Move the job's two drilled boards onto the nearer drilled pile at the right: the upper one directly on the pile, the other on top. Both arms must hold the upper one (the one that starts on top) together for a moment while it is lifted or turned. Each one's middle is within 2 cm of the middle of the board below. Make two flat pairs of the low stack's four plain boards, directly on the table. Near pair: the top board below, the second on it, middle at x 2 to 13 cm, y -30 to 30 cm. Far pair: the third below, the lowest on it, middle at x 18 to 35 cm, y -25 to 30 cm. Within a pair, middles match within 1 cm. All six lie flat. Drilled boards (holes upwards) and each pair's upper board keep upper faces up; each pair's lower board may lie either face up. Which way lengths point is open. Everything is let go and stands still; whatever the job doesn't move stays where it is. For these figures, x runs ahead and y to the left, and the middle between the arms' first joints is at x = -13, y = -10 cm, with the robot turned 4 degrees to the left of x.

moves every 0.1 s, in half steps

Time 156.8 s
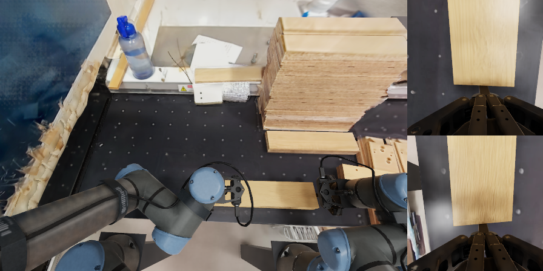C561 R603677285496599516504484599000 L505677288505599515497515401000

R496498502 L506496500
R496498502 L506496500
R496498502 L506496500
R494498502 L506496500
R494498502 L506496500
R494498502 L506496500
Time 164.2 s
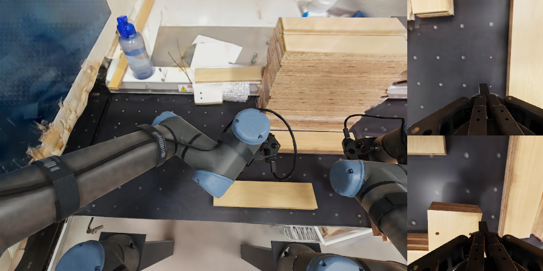C561 R630658309518597515502484599000 L529658313506599515497516401000

R525498523500502494500 L523498523
R525496523500502494500 L523498521
R525498525500500494500 L523500521
R525498523500500494500 L523500521
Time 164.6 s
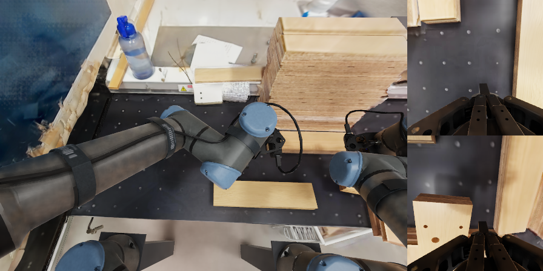C561 R634658313521597515502484599000 L533658317506599515497516401000

R525502523500500494500 L523504523
R523504523498502494500 L523506521
R523508523498500494500 L523510521
R523508523500500494500 L523508521
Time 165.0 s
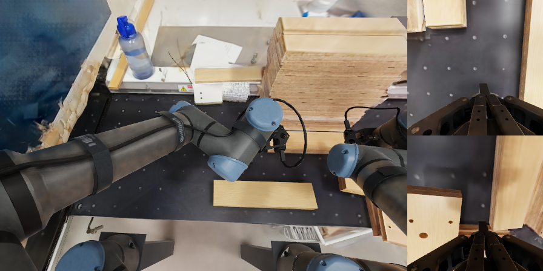C561 R638659317525596514502485599000 L537659321506599515497515401000

R525508521500500494500 L523508521
R525508523500502494500 L523508521
R525508523500500494500 L523510521
R523508523500500494500 L523510523
